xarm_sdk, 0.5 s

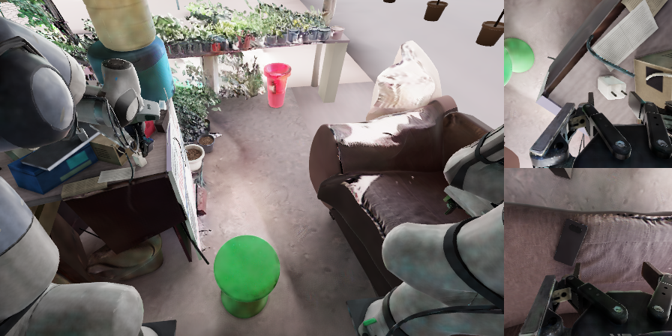R 221 -616 440, 3 -3 -100, 97 25 2, 88. L 596 386 522, 13 20 -97, 55 80 24, 55. Camera -134 27 1126, 70 -5 -71, -10 -100 -3
right.set_servo_cartesian([221.1, -615.9, 439.9, 178.7, 1.8, 104.4])
right.set_gripper_position(846)
left.set_servo_cartesian([596.3, 385.7, 521.8, 166.1, 0.0, 145.8])
left.set_gripper_position(528)

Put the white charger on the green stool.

right.set_servo_cartesian([218.5, -640.8, 416.5, 180.3, 0.1, 98.0])
left.set_servo_cartesian([600.9, 391.2, 529.2, 165.0, 0.2, 144.8])
left.set_gripper_position(525)
